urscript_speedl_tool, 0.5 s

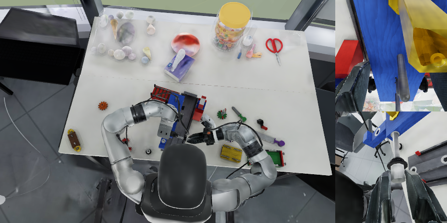R 103 873 246, -92 38 -8, 22 67 71, 15. L 29 860 341, 9 95 31, -95 -1 31, 61. Camera 993, 2 92 39, 100 -2 0

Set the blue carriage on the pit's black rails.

speedl(in_tool([0.013, 0.000, 0.022, 0.01, -0.01, -0.01]), a=5) # right
rq_move(255) # right
speedl(in_tool([0.000, 0.003, 0.001, 0.01, 0.00, 0.00]), a=5) # left
rq_move(114) # left
